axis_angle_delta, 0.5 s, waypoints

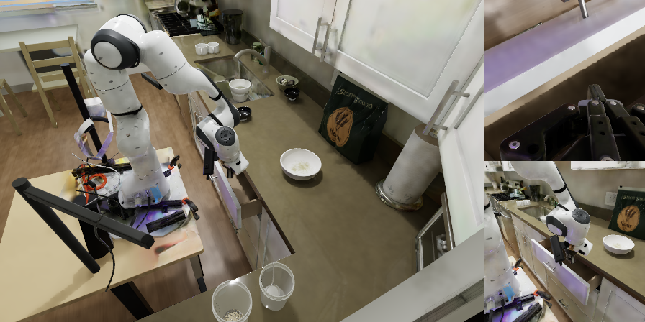R 347 -89 169, 17 39 -90, 36 83 43, 1. Camera 69 -880 1013, 28 67 -69, 92 -39 0

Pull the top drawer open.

position: -1.2 -0.5 -3.2; rotation: -0.37 0.08 0.92 5.3; gripper: 0.1
